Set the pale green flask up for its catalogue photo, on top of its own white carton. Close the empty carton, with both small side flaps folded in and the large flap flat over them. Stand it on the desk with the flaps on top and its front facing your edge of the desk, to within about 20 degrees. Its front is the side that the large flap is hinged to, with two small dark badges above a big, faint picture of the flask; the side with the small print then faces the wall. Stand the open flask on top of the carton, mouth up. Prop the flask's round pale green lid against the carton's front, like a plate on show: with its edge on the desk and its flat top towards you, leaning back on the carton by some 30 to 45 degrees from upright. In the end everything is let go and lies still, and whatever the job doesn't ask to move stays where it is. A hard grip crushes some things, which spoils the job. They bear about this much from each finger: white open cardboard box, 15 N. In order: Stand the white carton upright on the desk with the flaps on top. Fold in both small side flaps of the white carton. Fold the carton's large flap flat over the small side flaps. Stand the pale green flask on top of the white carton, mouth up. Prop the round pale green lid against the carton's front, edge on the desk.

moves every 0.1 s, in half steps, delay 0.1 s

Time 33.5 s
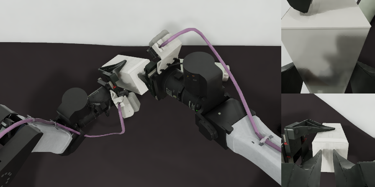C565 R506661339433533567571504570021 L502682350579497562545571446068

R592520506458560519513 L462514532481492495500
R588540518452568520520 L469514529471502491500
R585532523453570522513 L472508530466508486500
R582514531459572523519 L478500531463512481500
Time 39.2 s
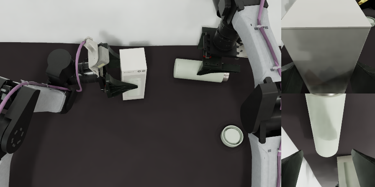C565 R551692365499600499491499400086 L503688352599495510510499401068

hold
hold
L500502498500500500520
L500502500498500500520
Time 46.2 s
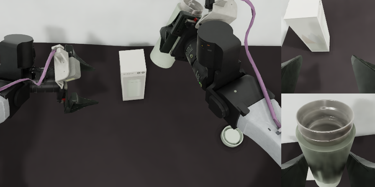C565 R523643358476525594591538513060 L478674336594529517514513402087

R420456470545444463490
R401476474543446465490
R387498482543446465490
R396532490530456469490
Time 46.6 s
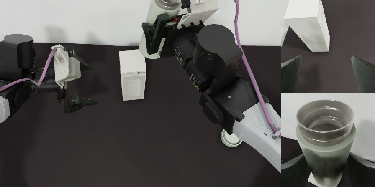C565 R510632356455506589588518544060 L478674336594529517514513402087

R416552493521466473490
R451544491513478482490
R476538488508486489490
R488534488501492494490
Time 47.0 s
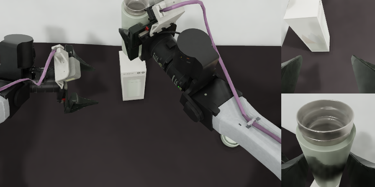C565 R499636356442501582582502558060 L478674336594529517514513402087

R490532488499494496490
R490528490499494496490
R490526488496494497490
R490526488496494497490
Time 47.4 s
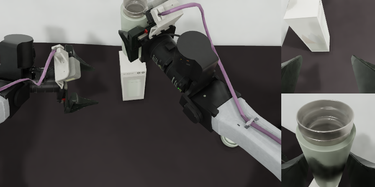C565 R499637356442501581581500558060 L478674336594529517514513402087

R490526488496494497490
R492520490
R495510495
R498504498
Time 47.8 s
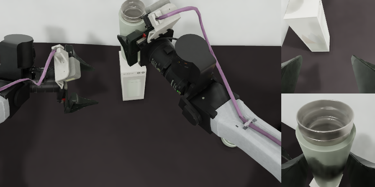C565 R498640355440503580580500560060 L478674336594529517514513402087

hold
hold
hold
hold
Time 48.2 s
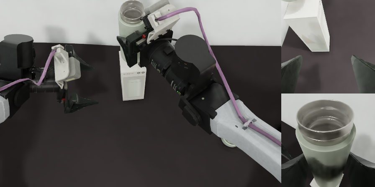C565 R498640355439503580580500561060 L478674336594529517514513402087

hold
R500512498
R498522498
R499530496
R499528496
R500518498
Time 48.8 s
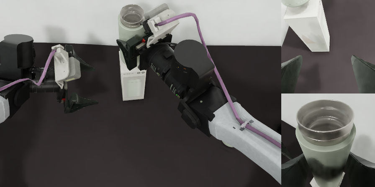C565 R497643354439502579579500561060 L478674336594529517514513402087

R500512500
R502510502
R501512504
R501516504
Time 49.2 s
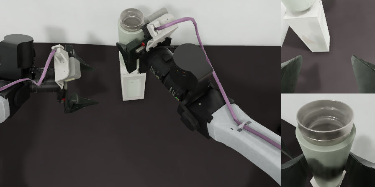C565 R497645354439502579579500561060 L478674336594529517514513402087

R501516504
R501514504
R501510504
R502506502
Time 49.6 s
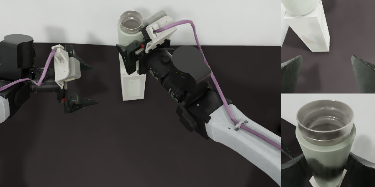C565 R497647354439502579579500561060 L478674336594529517514513402087

R502506502
R502506502
R502506502
R502506502
R502506502
R502506502
R500506500
R500506500
R502504500
R502504500
R502504500
R502504500500502500528
R502504500500502500528
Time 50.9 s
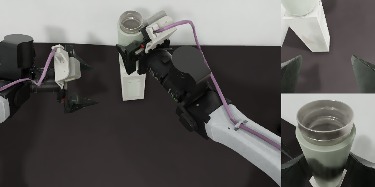C565 R497647354439502579579500561061 L478674336594529517514513402087

R502504500498502500524
hold
hold
hold
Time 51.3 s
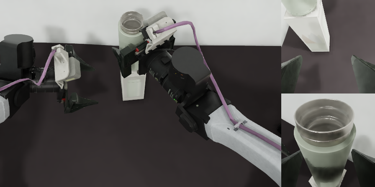C565 R497648354440502580580500560086 L478674336594529517514513402087

hold
R514500478
R532498457
R558494427500498500500
R573470409
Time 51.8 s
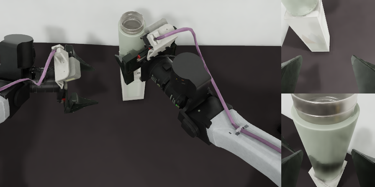C565 R500653350440507580580500560086 L478674336594529517514513402087

R591480410495498495500
R601510422480498484500
R606538441468496474500
R605550456465496469500
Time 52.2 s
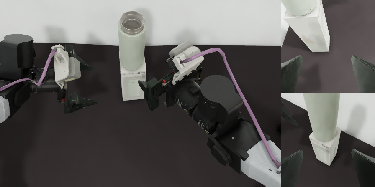C565 R515656335442521578580501560086 L478674336594529517514513402087

R600552461463492467500
R594542464465488469500
R588524471468486472500
R585514476472484473500
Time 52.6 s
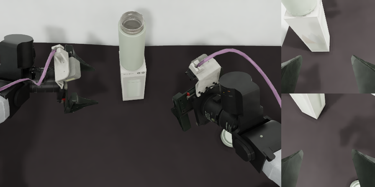C565 R536675326453560565582502558086 L478674336594529517514513402087

R585522480473484471500
R588536483469484468500
R592542484467484466500
R595544488467484466500
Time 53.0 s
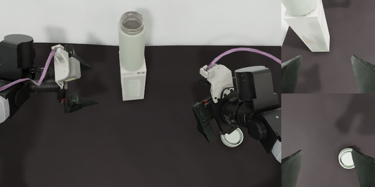C565 R553686317466584542580503560086 L478674336594529517514513402087

R589538493473486469500
R584534498477488470500
R568520506486490475500
R555512510491492480500
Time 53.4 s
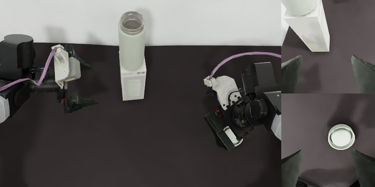C565 R566696311480596518578505562086 L478674336594529517514513402087

R536496516500494488500
R521486520505496495500
R510480522508496499500
R506480521508498501500
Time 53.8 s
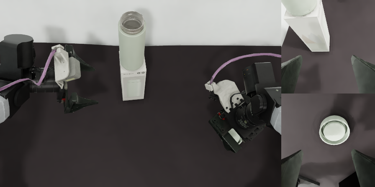C565 R571699311486598513576502565086 L478674336594529517514513402087

R504482521508500501500
R504482521508500501500
R501486516506500501500
R501492508
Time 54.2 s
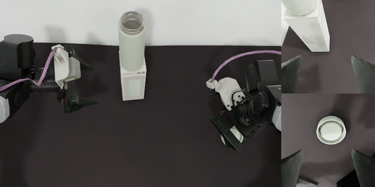C565 R572698312486598515576501565086 L478674336594529517514513402087

R499496504
hold
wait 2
R500518498
R503536496
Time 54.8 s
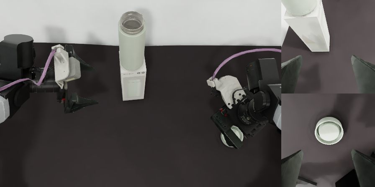C565 R572697313486598516576500565086 L478674336594529517514513402087

R503538492
R500550480492500501500
R495554483492500501500
R495554485492500501500
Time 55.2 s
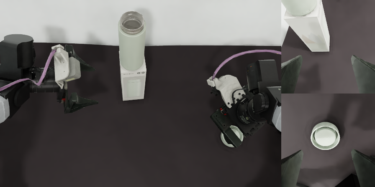C565 R573700316486597520576498565086 L478674336594529517514513402087

R493550481490500500500
R493538481492500501500
R493534481492500501500
R495534483492500501500
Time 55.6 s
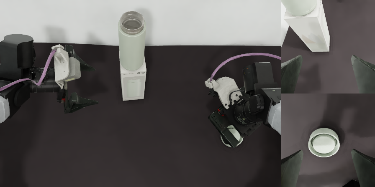C565 R573704317486597519576498565086 L478674336594529517514513402087

R493538483492500501500
R493540481492500501500
R493538481492500501500
R494532479492500501500
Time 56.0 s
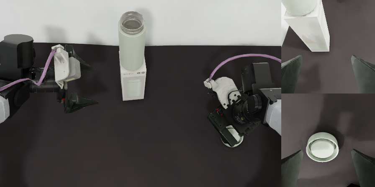C565 R573707318486597519576498565086 L478674336594529517514513402087

R492526476492500501500
R492524476492500501500
R494522477492500501500
R494522477492500501500
R492522476494500501500
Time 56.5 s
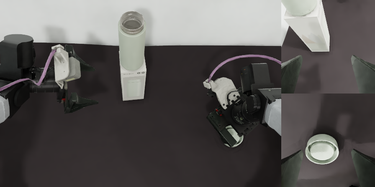C565 R573708318486597519576498565086 L478674336594529517514513402087

R493518481
R494510489
R496502497
hold
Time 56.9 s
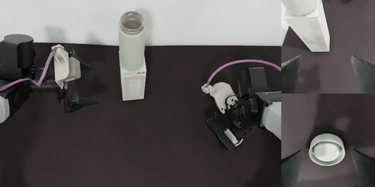C565 R572710315486598516576500565086 L478674336594529517514513402087

hold
hold
R500500500500500500460
R500500500500500500460
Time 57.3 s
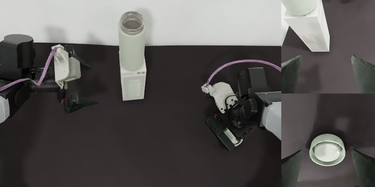C565 R572710315486598516576500565078 L478674336594529517514513402087

R500500498500500500460
R500500498500500500460
R500500500500500500460
R500500498500500500460
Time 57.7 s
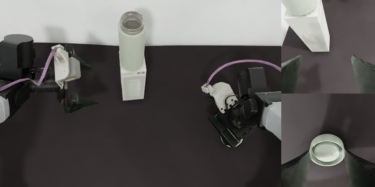C565 R572710315486598516576500565059 L478674336594529517514513402087

R500476498
R500454500
R486418510505504509490
R470386533519508520490
R446388555533514534490
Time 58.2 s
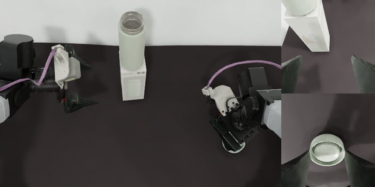C565 R571706311485598510577505564059 L478674336594529517514513402087

R428408554534518547490
R417430542527520554490 L511488482511504496500
R410436537524520557490 L522476465522506490500
R408436525520518560490 L533460437531510483500
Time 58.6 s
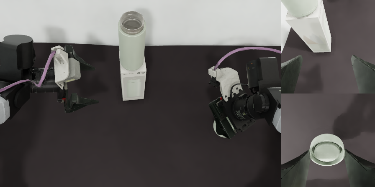C565 R562695319467590528580511558059 L479674336595527518514517402087

R407438508513514563490 L545444417536512478500
R409436500509510566490 L547440405535514476500
R409432496504506568490 L546448402531514475500
R408428490502500567490 L541456404527514476500
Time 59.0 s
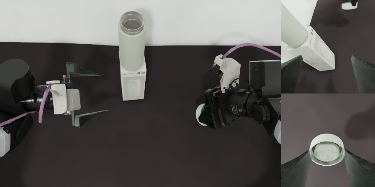C565 R548688324445573541578529555059 L486664324598509516511544411087

R409426484500496567490 L537458407525512476500
R411422474496490568490 L528462420520510477500
R414420469492486568490 L524466431516508478500
R418420459489480565490 L517476450509504483500
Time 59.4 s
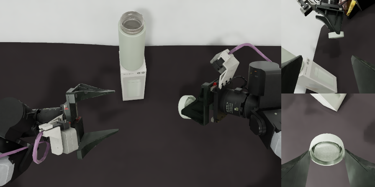C565 R535678325423547543564549559059 L493656309600492505509562422087

R421420452485476562490 L513482462504502487500
R425420444482472558490 L505488481500498490500
R430422439478468555490 L501492492497496493500
R434430434475462550490 L498496500496496497500
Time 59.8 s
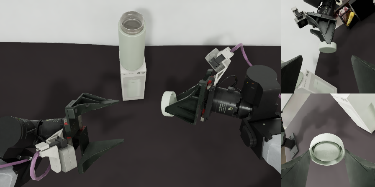C565 R521666321407518534537563568059 L495653303599485502511565425087

R437440432468458545490
R446456436464458534490
R455462443463460526490
R469472458466470518490
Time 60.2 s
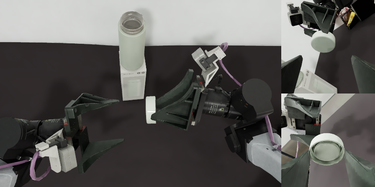C565 R511654312401493511503568573059 L495653303599485502512565425087

R477478470469478513490
R488484486477488506490
R494488497483496503490
R497488504491500503490
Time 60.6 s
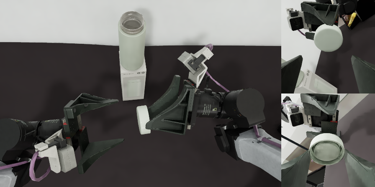C565 R507652306401487498489576564059 L495652303599484503513564425087

R497488508
R499490508
R498490510
R498490510
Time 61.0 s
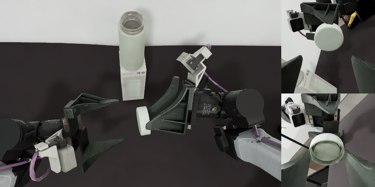C565 R507652305401487498489578561058 L495652303599484503513564424087

R498490510
R498490510
R499490508
R499490508
R499492506
